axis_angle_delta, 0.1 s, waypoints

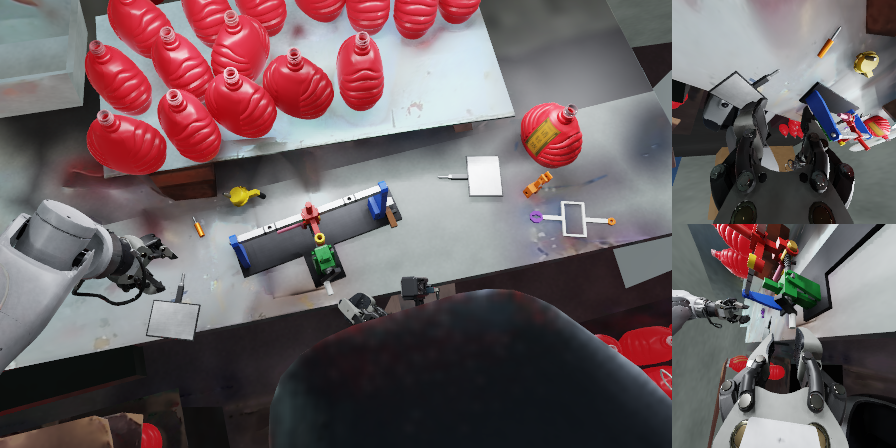R 324 -30 79, 81 53 -25, 6 -50 -87, 28. L 466 272 109, 2 -33 -95, 66 -70 25, 43. Camera 163 35 1042, 31 -8 -95, -26 -97 0

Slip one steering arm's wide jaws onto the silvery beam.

right position: 0.0 0.1 0.0; rotation: -0.32 -0.03 -0.95 0.3; gripper: 2.9
left position: 1.4 2.6 -0.8; rotation: 0.60 -0.42 -0.68 7.2; gripper: 4.4
